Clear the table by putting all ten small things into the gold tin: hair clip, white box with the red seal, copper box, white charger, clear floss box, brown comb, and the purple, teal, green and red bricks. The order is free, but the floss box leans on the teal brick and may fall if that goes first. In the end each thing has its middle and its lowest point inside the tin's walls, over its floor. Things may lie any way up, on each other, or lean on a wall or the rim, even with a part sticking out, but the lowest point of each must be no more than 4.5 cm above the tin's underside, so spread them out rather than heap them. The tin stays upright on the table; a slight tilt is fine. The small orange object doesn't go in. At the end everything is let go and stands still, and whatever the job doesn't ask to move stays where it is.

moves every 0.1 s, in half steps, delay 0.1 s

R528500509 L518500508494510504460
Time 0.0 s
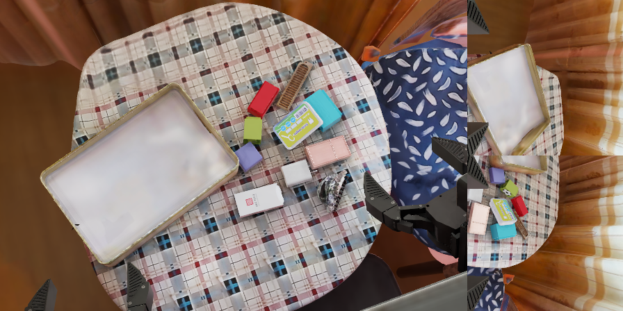C576 R557696302462559571589501546108e617621184 L449701260486560579598496520108e472626133

R556500521 L538500519489520507460
R566502524e554482528 L540494526491522508460e432512509
R566502522e565478534 L540494526491524508472e426514514
R569504521 L547496524489526507489
R563504519 L542492524492522506500
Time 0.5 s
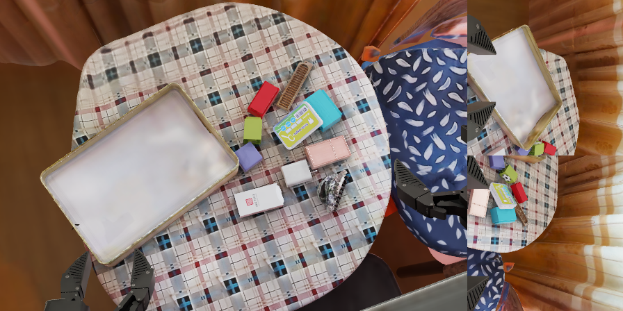C576 R571695307462559571589501546108e624618188 L458702264496568573600504501062e461629136

R536502512e530486518 L546494528491526508500
R511502504e529486520 L553498530486530510500
R501504498 L555500533488530511500
R499504496 L553500532491528510500
L554512528487530508500
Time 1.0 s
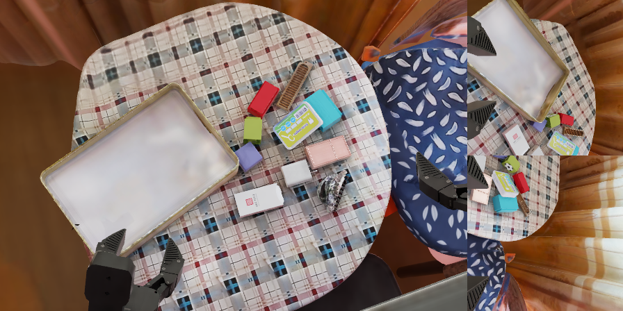C576 R575695309462559572589500546108e629616191 L469703269506576565597510479062e449638147

L556516533486534510500
Re515492511 L554522535486534512500
Re517492512 L555526533486534512500
R499502497 L553528532486536512500
L551532531484536511500
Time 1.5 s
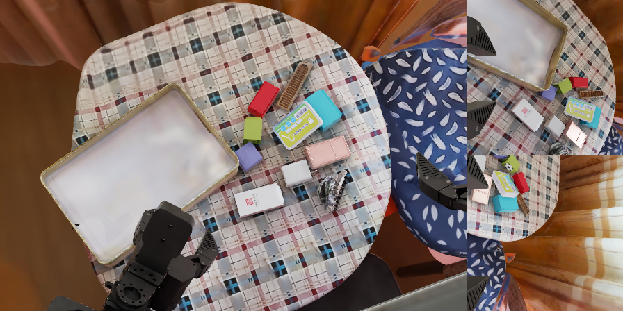C576 R575695309462559572589501546108e631615192 L484710276516586548584513447062e437648176

L549532531486534512500
L549532531486534512500
L550534527484536511500
L549534529483536513500
L548534528485534514500
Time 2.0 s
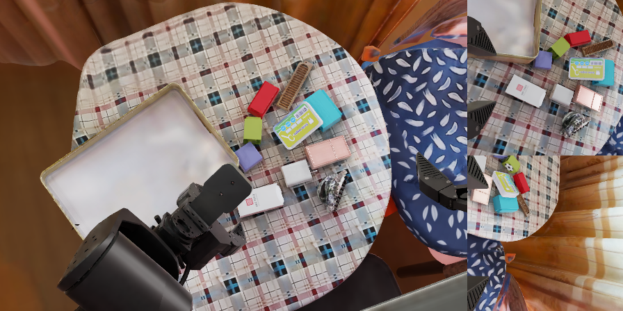C576 R575696309462559572589501546108e631615192 L497719282519594528562510422062e434649207

L547532530485534514500
L541532528485532514500
L536526526488528511500
Re508496507 L525522519491522510500
Re508496507 L518518514493516508500
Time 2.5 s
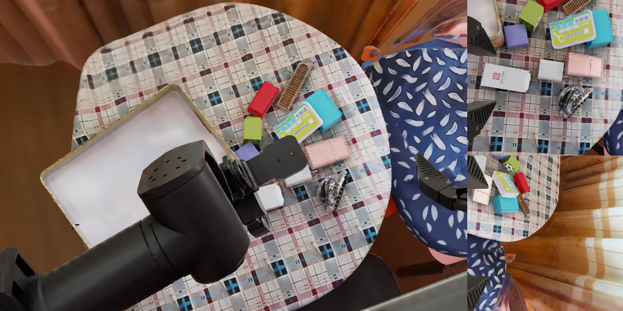C576 R575696309462559572589501546108e631615192 L507726287516598512541505409062e439644231

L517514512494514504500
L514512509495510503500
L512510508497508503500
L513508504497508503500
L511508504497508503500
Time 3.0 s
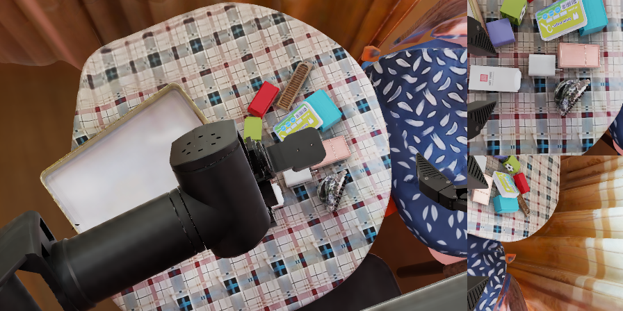C576 R575696309462559571589501546108e632614193 L511729290513599506532502405062e444641240

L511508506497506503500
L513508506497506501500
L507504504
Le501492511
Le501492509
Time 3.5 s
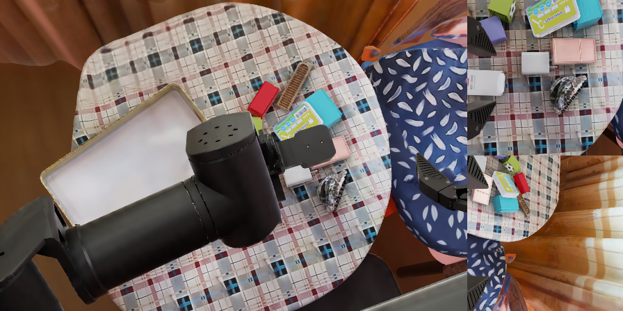C576 R575696309462559571589501546108e632614193 L513731290512599503528500404062e447639243

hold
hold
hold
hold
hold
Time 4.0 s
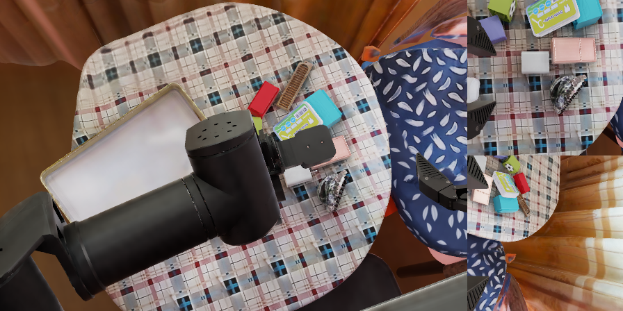C576 R575696309462559571589501546108e632614193 L513731291512599504527500404062e447639244

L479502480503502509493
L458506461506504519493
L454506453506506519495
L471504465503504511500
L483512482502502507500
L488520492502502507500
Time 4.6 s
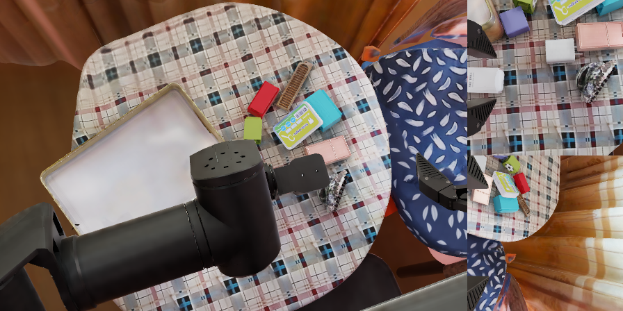C576 R575696309462559571589501546108e632614193 L505732284500600508524508403056e444639242

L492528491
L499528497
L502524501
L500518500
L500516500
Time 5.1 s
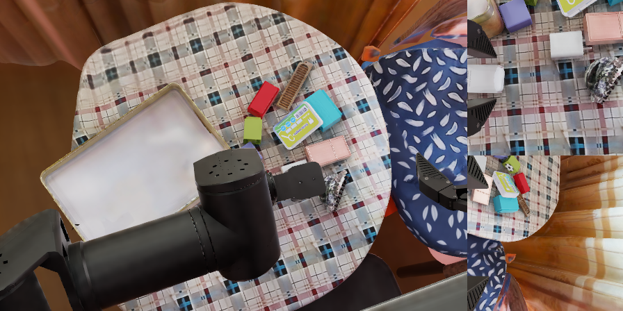C576 R575696309462559571589501546108e632614193 L503738283498600508523508403056e446641241

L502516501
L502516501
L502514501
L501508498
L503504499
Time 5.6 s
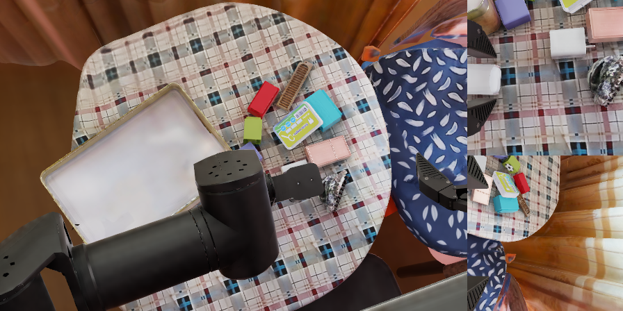C576 R575696309462559571589501546108e632614193 L503742284498600508524508403056e447642240

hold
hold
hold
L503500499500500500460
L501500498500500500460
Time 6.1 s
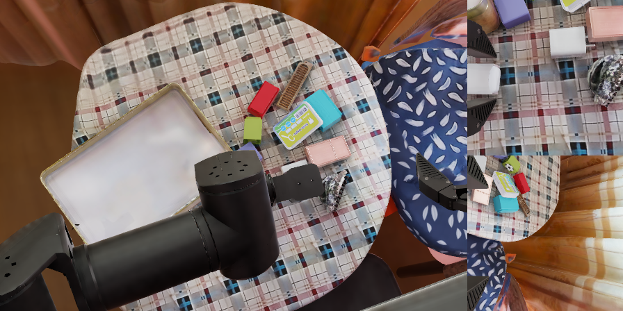C576 R575696309462559571589501546108e632614193 L503742283498600508523508403047e447642240

L500500500500500500460
L500500500500500500463
L500500500500500500463
L500500500500500500463
L496450501500498500490
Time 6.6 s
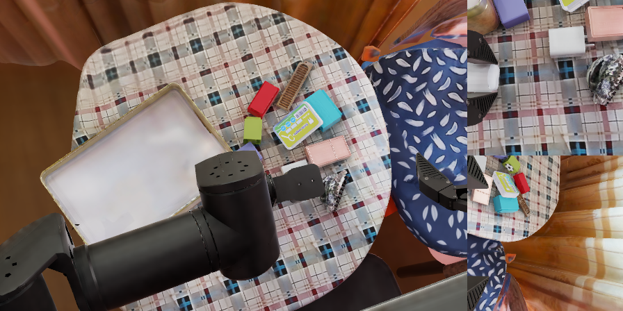C576 R575696309462559571589501546108e632614193 L503742283498600508523508403038e446641240

L492402499500496500490
L478394510503480499490
L463414509503466499490
L467450517503476503490
L481466513501484503490e486460529
